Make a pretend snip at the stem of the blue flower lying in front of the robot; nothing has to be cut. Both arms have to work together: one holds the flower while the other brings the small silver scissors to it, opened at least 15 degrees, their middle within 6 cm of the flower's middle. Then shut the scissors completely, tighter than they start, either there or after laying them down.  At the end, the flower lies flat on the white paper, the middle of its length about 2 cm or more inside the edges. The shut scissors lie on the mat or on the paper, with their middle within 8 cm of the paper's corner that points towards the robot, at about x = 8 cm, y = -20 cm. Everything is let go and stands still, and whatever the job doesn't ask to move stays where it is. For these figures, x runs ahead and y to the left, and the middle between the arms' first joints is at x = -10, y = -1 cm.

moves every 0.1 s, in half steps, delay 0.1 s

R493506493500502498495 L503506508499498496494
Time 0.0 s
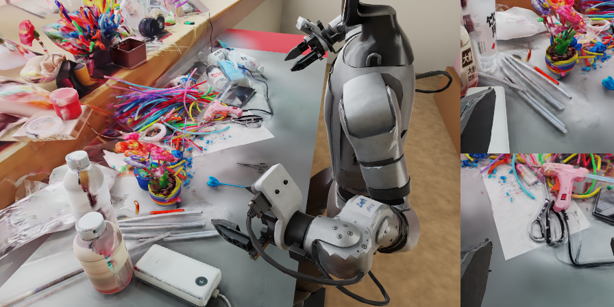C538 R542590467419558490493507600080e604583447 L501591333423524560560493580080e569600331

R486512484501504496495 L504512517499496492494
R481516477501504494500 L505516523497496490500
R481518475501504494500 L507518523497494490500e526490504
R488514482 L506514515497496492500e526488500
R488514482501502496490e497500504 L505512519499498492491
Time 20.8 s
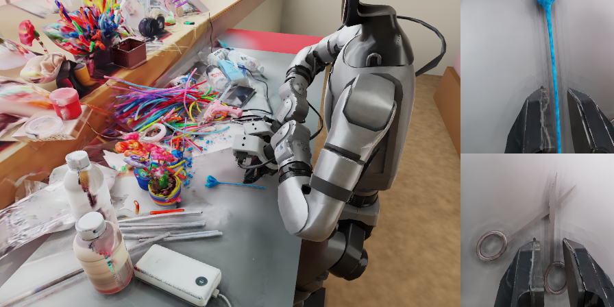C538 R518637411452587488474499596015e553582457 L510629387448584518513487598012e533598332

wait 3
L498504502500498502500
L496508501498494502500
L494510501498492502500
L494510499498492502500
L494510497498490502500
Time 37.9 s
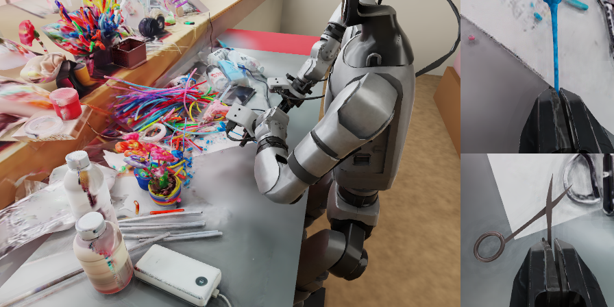C538 R535628453447585494490501599003e581548467 L511628429466570563547455576002e524598354

R525518512501504494499 L511504520
R527518510501504494499 L515504520503502496499
R529518510501504494499 L517504525503502496499
R529520510501504494499 L520506529503502494499
R527518510501504494499 L521508525503502494499
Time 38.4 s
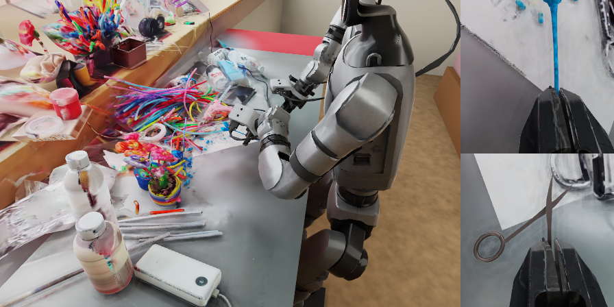C538 R537630455447585496494501600003e581549467 L513630434469571563545453576002e526600358

R527518508501504494499 L519506523
R527516508501504492499 L519504523505502497499
R527516506501502492499 L517502521
R527516508501502492499 L517502521503502496499
R527516506501504494499 L518502519
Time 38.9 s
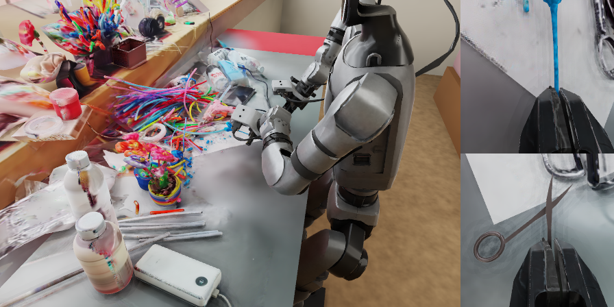C538 R539631457448585498497501600003e582550467 L515632437471571564543450575002e528600361

R525514506501502494499 L518502519503502496499
R526514504501502494499 L516500516
R525514506503502492499 L516498516
R526514504501502492499 L516498514502504498499
R526514504501500492499 L516498516
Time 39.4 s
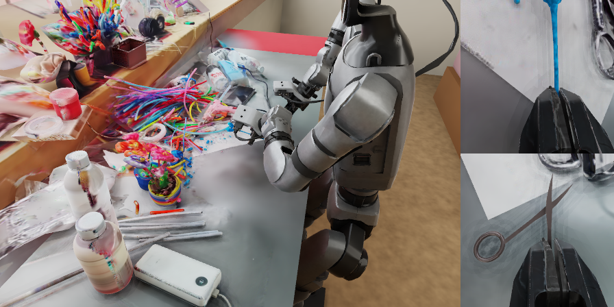C538 R540632458448585499499501600003e582551467 L517633439472572564541449576002e529601363

R526514504501500494499 L516498516
R526514504501502494499 L516498516505504497499
R526514504501502494499 L516496516
R526514504501502492499 L516496516
R526514504501502492499 L518496517
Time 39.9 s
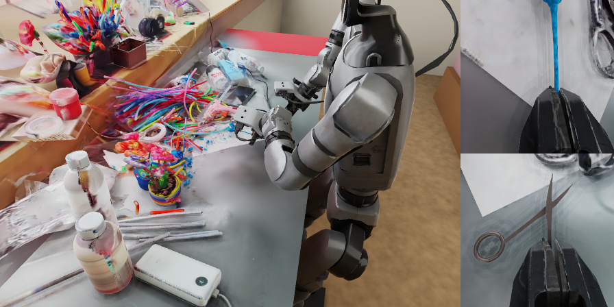C538 R540633458448585500500501600003e582551467 L518634441473572564541448575002e529601365

R526514504501500492499 L518498517502504498499
R528514504501502492499 L518498517
R528512504501502492499 L516498514
R524510501501500494499 L512494512
R524510501501500494499 L511492510
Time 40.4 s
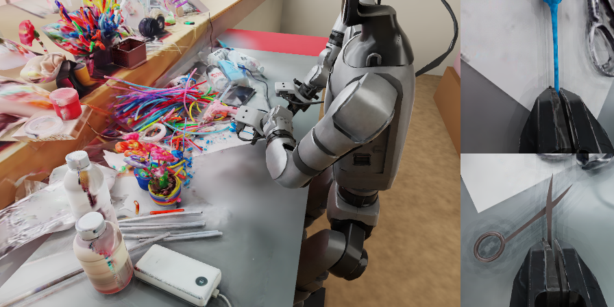C538 R541634459448586500501500600003e582551467 L519635442474572564540448575002e530601366

R524510501501500494499 L513492510
R522510501501500492499 L513492510
R516508502 L513492510
R512506502 L509494507
R508502501 L505494505
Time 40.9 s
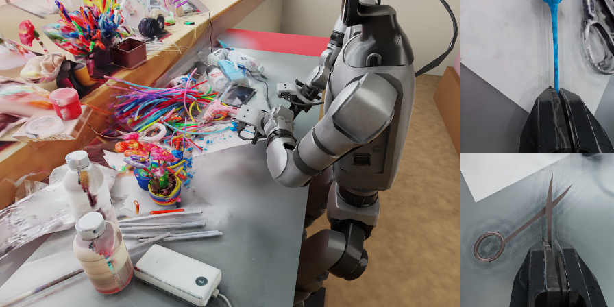C538 R543635459450587501502500600003e582551467 L520635443474572565541447575002e530601366

R504502501 L503496505
hold
hold
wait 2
R500504500 L500504500
R500506500 L500508500
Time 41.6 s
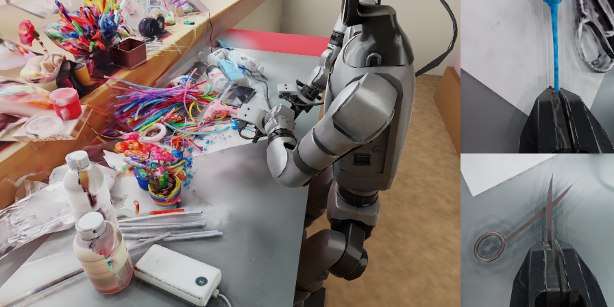C538 R544635459451587501502500600003e582551467 L520634443475571565541447574002e530601367

R500506500 L500508500
R500508500 L500508500
R500510500 L500508500
R500508500 L500506500
R500506500
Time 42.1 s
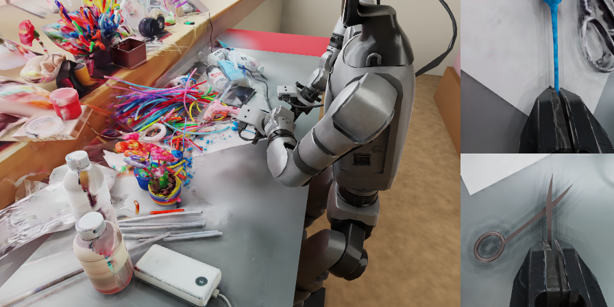C538 R544637459451587501502500600003e583553467 L520636444475571565542447574002e531601367

R500506500
R500508500
R500508500
R500506500
R500500500 L500500500
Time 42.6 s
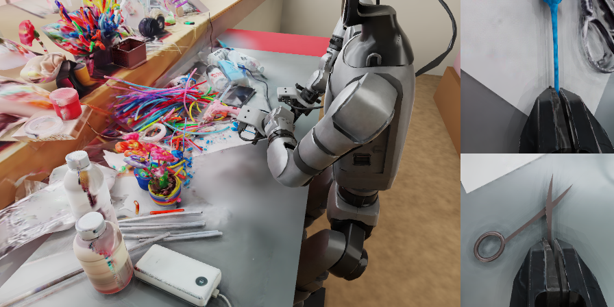C538 R544638459451587501501500600003e583554467 L520636444475571565542447574002e531601367

R500500500
hold
hold
R500500502500500500514 L500500500500500500514
R500500502500500500508 L500500500500500500511
L500500500500500500506
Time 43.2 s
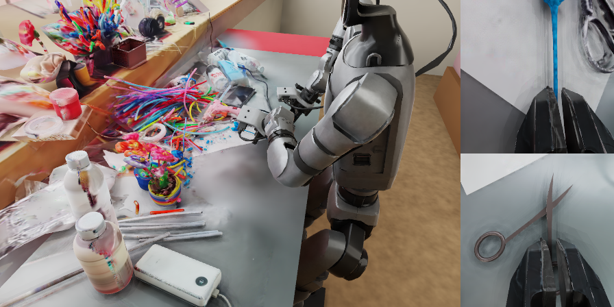C538 R544638459450587501501500600008e583554467 L520636444475571565541447574008e531601367

hold
hold
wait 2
R500492500500502500500 L501494496
R500484498500504500500 L503490492
R497484493500514500510 L504480486
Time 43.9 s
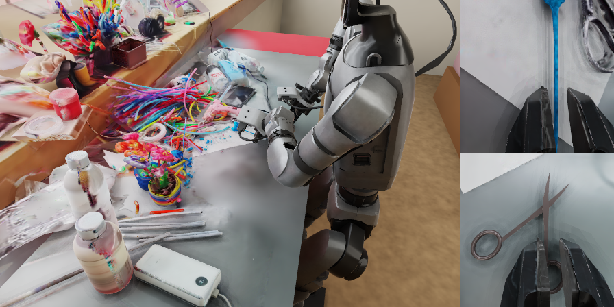C538 R544637460451587501501499600010e583554467 L520635443474571565541447574012e531601367

R495492489500524502510 L505476482
R494496489500528502506 L507470483
R493496491498520502500 L506478489
R493496493498516502509 L500480488500502502510
R493496493497516504509 L492478485499504506510
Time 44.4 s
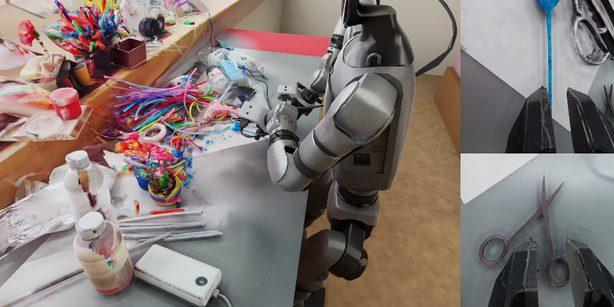C538 R544636459453588510515497599021e583554467 L521631440474571565542447574014e530601364

R491496493499518504505 L490474482499504508505
R491496493499518504500 L490470484499504508500
R493498491498518502500 L490470484499504508500
R493496493498512502500 L492478489499504506500
R493496493498510502509 L491480491499504506511
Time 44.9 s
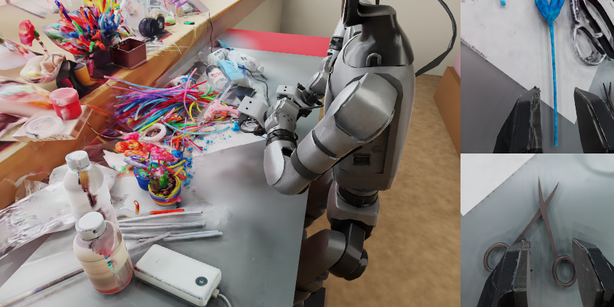C538 R544636458454587516527497596028e583556467 L519626437472571565547451574021e527600361

R491496493497510504509 L489480490499504506511
R493498493497512504505 L488480488499504506506
R491496493497512504500 L490480488499502506500
R493496493497510504500 L491482491499502506500
R493496491497510504500 L491482491
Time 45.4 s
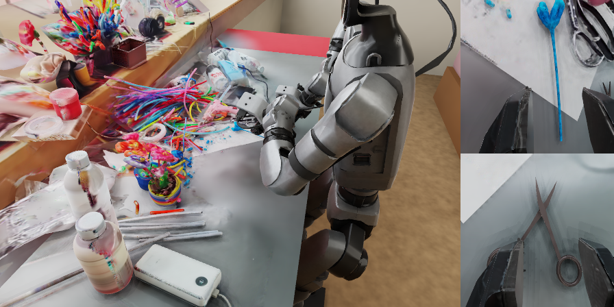C538 R544636458455587520534496594036e583557467 L518623434470570565550454573032e525599359

R493496493497508504500 L489484490499502504500e501502496
R495498493498508502500 L489484492499502504500e502502498
R495498493498508502500 L489486492499502506500
R493496493497506504500 L491488493
R493496493497506504500 L493490493
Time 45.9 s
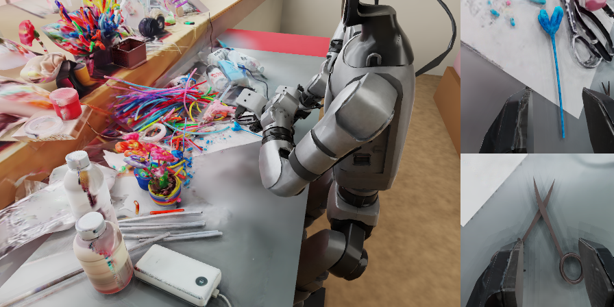C538 R544636458457587522539496592036e583558467 L517620433470570565553456572032e525599359

R493496493497504504500 L491492495499500504500
R493498493497506504500 L493490495
R495500493500506502500 L491490495497502504500
R497504495500508500500 L491488495
R498504498500506500500 L491490493e502502498
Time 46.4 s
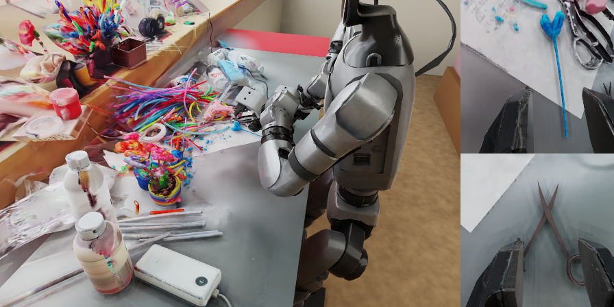C538 R543636457456587523542497591036e583560467 L516618432468570564554458573032e525599358

R498504498500506502500 L493490493500500502500e506504499
R498504502 L495494495
R498508502 L494494499
R500510502 L496498499
R500508502 L496498499
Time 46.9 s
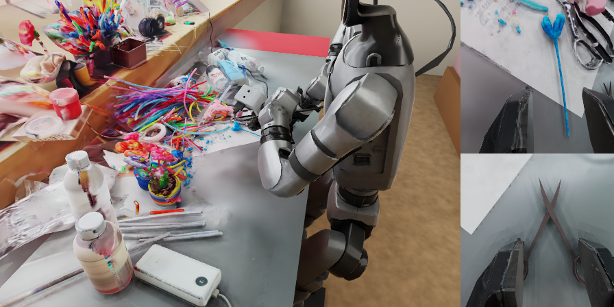C538 R543638456457587524545498589036e583562467 L516617431469570564555458572032e525599358

R502504502 L496498499
R502504500 L496498499
R504504501
R504504501
R504504501
R504504501
R504504501
R504504501
R504504501502498498464
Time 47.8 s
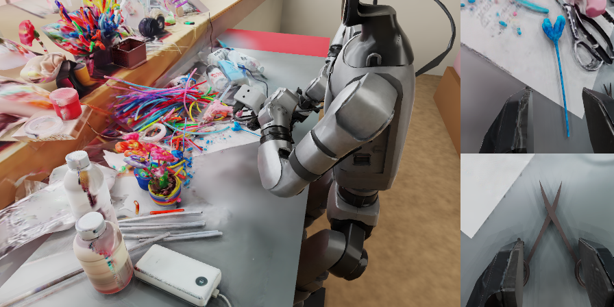C538 R542638456456587524546498589036e583562467 L515617431468570564555458573032e525599358

R504504501502498498464
R504504501503498496479
R504502501501498496492
R506502499500500498492
R506502499500500498492
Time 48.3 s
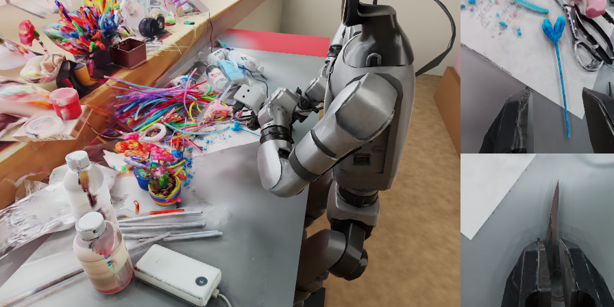C538 R542638456456586525545497589009e583563467 L515617431468570564555458573032e525599358

R504502499
R504502499
R504502499
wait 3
R502502498498500500514
R500502500500500500514
R500502498498500500511
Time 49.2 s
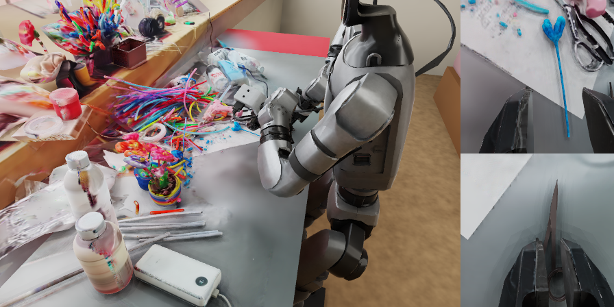C538 R543638457457586526546496589016e583562467 L515617431468570564555458573032e525599358

R499502494
R499502494
R499502494
R499502494
R499484494
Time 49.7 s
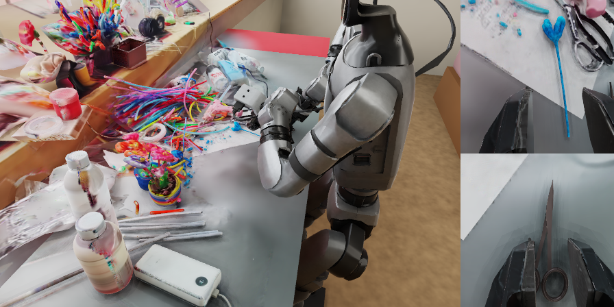C538 R543638457457586527546496589021e583562467 L515617431468570564555458573032e525599358

R499468494
R495448495499500508520
R488436496502500516519
R482434495501500520524
R479434495501498522516
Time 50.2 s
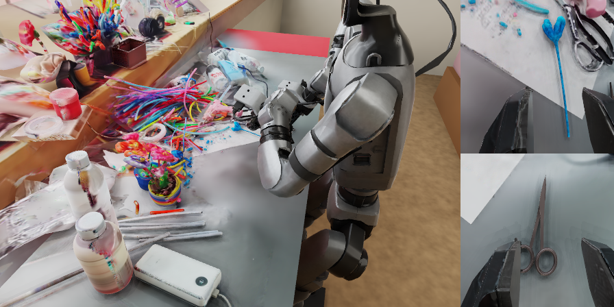C538 R546631457457586526545495589044e583555467 L515617431468570564555458573032e525599358

R478456497499498518508
R480474495498500512500
R482488495499500508500
R486490500501500506500
R488492502
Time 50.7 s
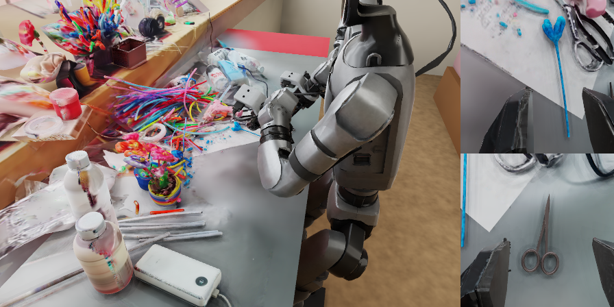C538 R544625456452584526545498589055e583549466 L515617431468570564555458573032e525599358

R488492500499500506500
R488494500
R492496501
R496498501
hold
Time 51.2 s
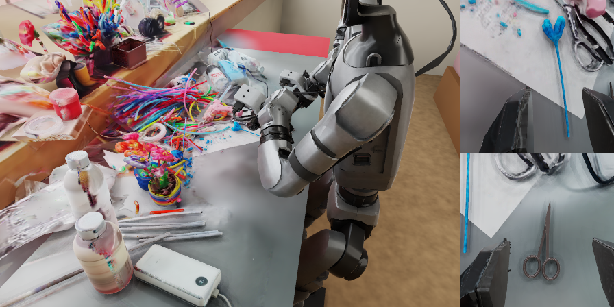C538 R543624457450582527545498589055e583549466 L515617431468570564555458573032e525599358

hold
hold
hold
hold
hold
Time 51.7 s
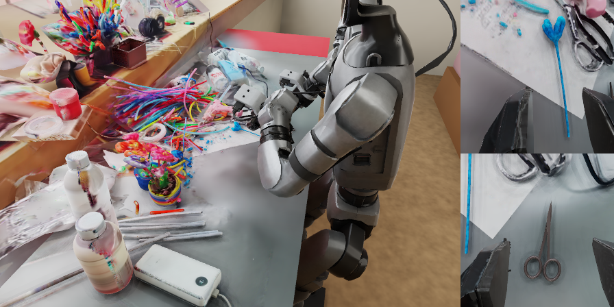C538 R543624456450582526545499589055e583549466 L515617431468570564555458573032e525599358

hold
hold
hold
hold
hold
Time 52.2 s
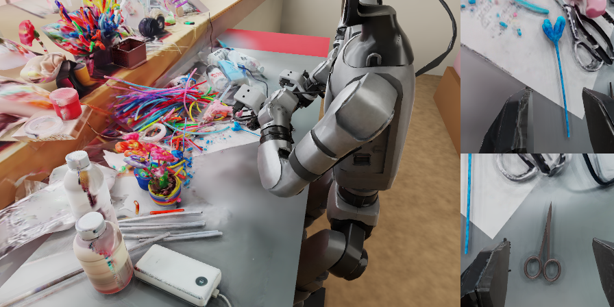C538 R543624456450582526545499589055e583549466 L515617431468570564555458573032e525599358

hold
hold
hold
hold
hold
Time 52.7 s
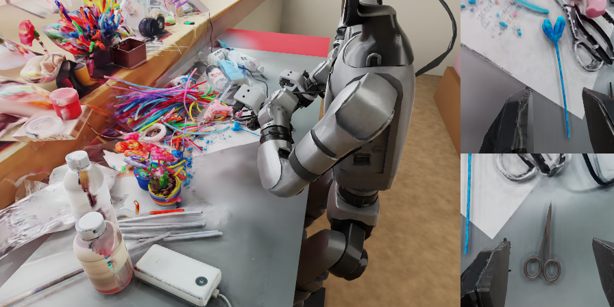C538 R543624457450582526545499589055e583549466 L515617431468570564555458573032e525599358

done
